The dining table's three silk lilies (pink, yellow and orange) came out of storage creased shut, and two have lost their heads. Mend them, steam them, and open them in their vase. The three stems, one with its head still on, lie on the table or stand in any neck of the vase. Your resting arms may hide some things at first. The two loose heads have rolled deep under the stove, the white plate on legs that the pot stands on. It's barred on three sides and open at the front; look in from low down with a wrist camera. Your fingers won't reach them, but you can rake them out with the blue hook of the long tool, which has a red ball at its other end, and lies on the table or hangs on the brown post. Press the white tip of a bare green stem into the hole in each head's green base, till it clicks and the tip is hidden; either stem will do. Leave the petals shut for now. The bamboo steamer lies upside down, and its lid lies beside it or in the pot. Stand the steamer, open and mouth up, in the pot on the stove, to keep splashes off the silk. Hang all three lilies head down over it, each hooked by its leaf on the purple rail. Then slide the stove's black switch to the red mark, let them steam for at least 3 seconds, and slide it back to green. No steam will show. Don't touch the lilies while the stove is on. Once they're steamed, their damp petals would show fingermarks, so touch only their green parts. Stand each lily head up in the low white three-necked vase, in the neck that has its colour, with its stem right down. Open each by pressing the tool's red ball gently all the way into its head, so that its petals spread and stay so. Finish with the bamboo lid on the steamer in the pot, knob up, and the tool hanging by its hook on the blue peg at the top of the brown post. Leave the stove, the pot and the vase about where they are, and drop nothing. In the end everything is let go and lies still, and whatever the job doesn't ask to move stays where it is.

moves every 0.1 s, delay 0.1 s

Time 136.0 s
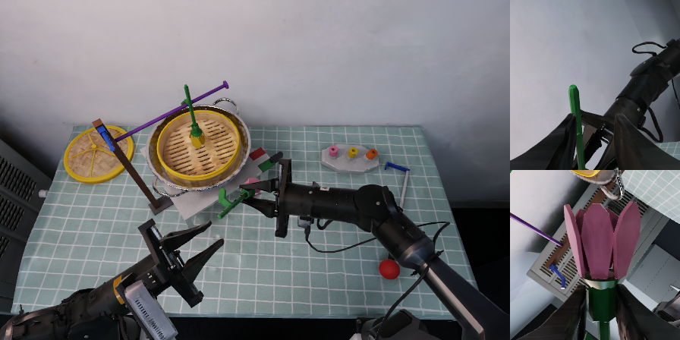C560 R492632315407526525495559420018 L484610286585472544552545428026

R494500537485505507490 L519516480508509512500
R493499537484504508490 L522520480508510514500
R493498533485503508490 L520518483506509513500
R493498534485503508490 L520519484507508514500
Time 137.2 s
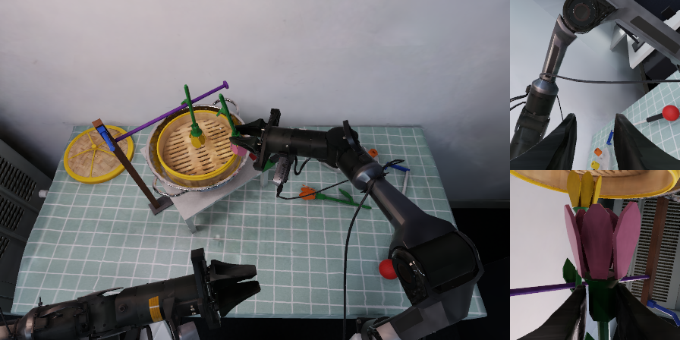C560 R486636353407521531471512405018 L499627273598502520511578439026

R497498519491501505490 L509528499510502516500
R499497507495500503490 L509531500511502518500
R500496500 L509534501514503520500
R501496498 L508536501514504521500
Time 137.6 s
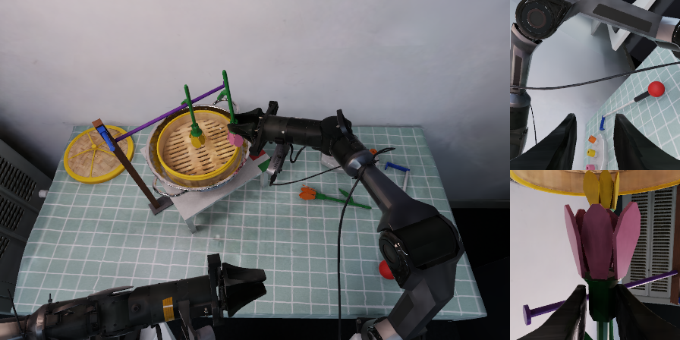C560 R485636360408520532467500406018 L503637273596519519493586449026

R501497498 L506536501515505521500
R501497498 L504536501515506521500
R501497499 L502536501514506521500
R500498499 L501534501513507521500
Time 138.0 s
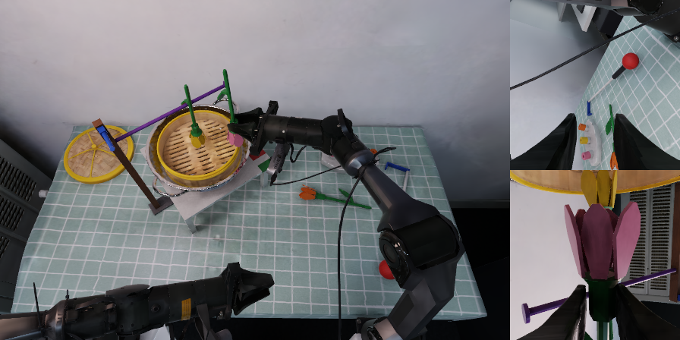C560 R485636359407520532468500405018 L505647274592536519474589462026

L499534501513508521500
L498534501512509522500
L496534501511509522500
L495534502511508521500
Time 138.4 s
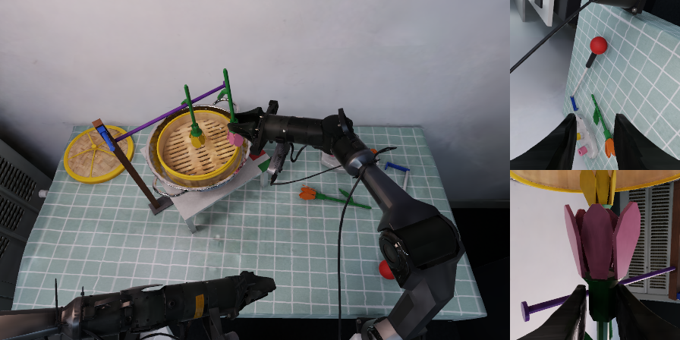C560 R485636359407519531468500405018 L505657274583552519451585479026

L493533505512507521500
L491531509513506521500
L490528513514505521500
L489526515514504520500
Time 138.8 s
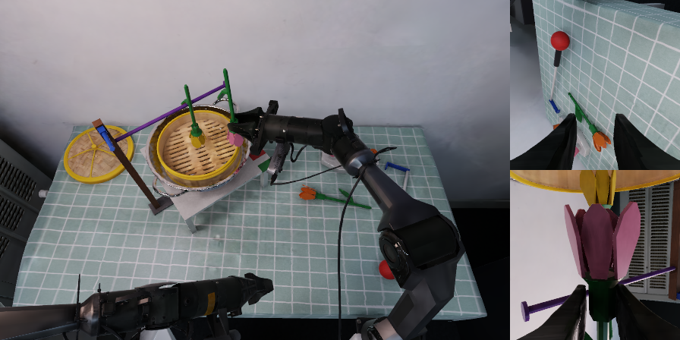C560 R485636359407519531468500405018 L503667277572567521433574495026

L489522520516503519500
L488520523517502519500
L489515527518501517500
L490511530519500516500
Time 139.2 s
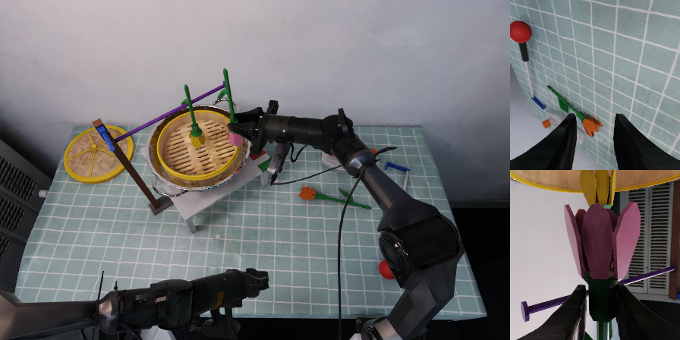C560 R485636359407519531468500405018 L501674283559575532420559509026

L492505532521500515500
L494501533522500514500
L496497532521499512500
L498495528519499510500
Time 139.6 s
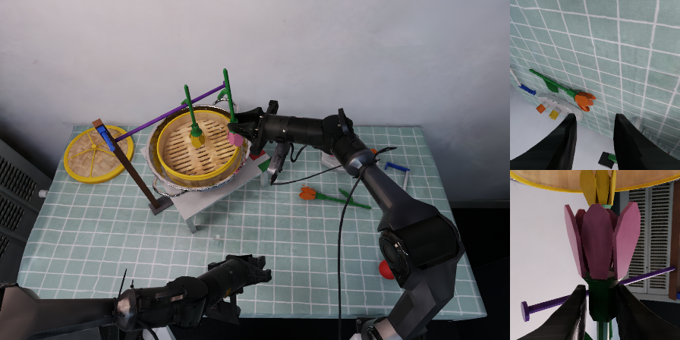C560 R485636359407519531468500405018 L499675293548573548412543522026

L498494524517499508500
L498496515511499505500
L498496512509499504500
L499496510508499504500
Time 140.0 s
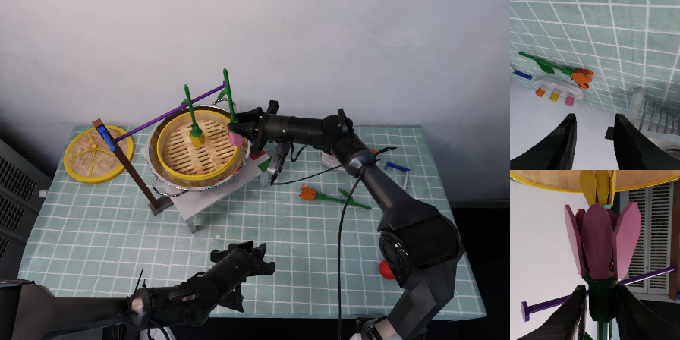C560 R485636359407519531468500405018 L500673300544567559410534528026

L500495510508499504500
L499495510508499503500
L499495510508500503500
L499496510508500503500
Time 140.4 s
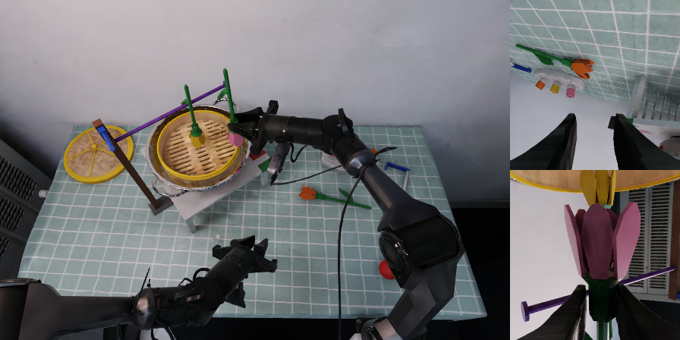C560 R485636359407519531468500405018 L501672302543564564410530531026

L499496510508499503500
L498497508506498503500
L497498505504498502500
L497499503502499502500
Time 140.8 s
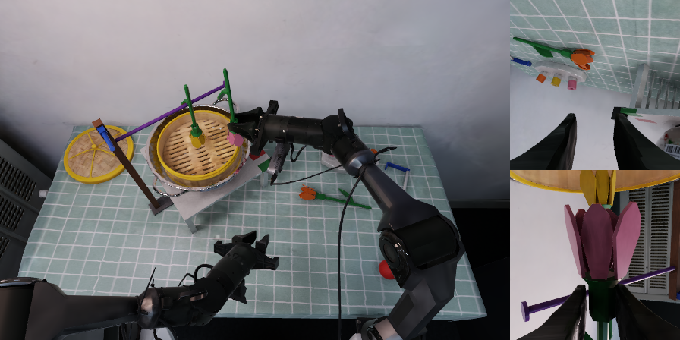C560 R485636359407519531468500405018 L502671305543561567410527533026

L497500502
L497500502
L497500502
L497500502
L498500501
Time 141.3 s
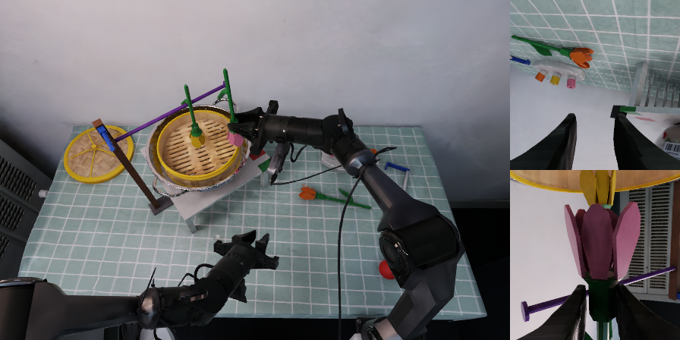C560 R485636359407519531468500405018 L501671305542560568409527533026

hold
hold
hold
hold
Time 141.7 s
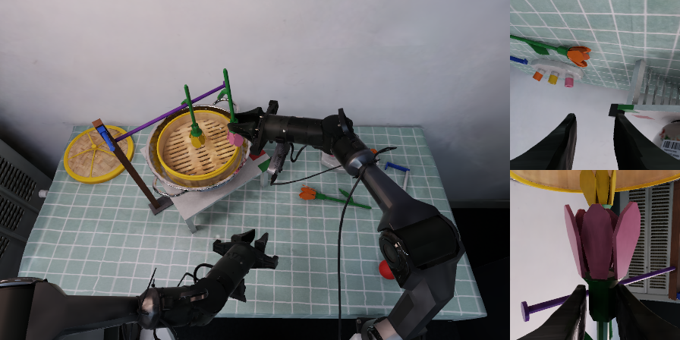C560 R485636359407519531468500405018 L501671305541560568409525533026

R492500511500501501490
R484499522500502501490
R478499531499504501490
R477499533498505501490
R484500523499504501490
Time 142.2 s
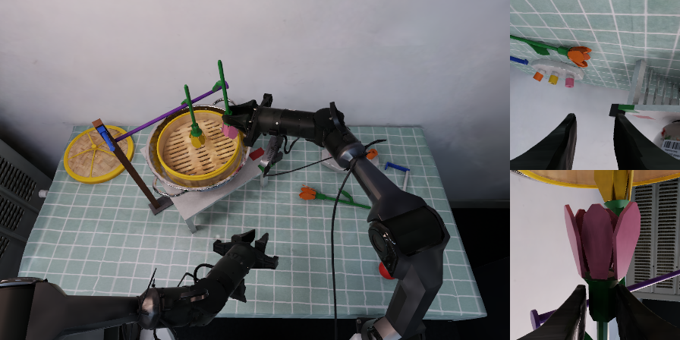C560 R480635366407518533466499406018 L501671305541560568409525533026

R489509516499503500490
R492515512
R494515510
R495514508
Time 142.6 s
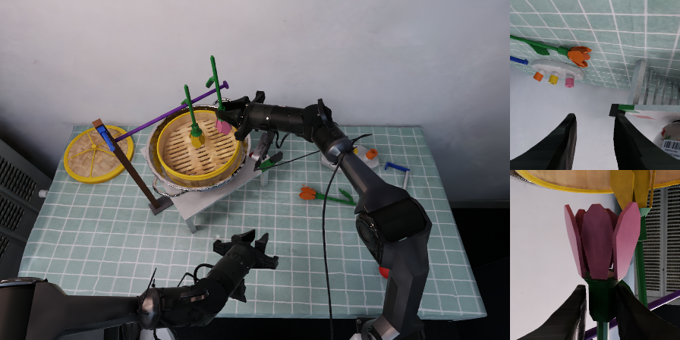C560 R477639371408519534465496407018 L501671305541560568409525533026

R496511507
R497510505
R497510504
R498508503
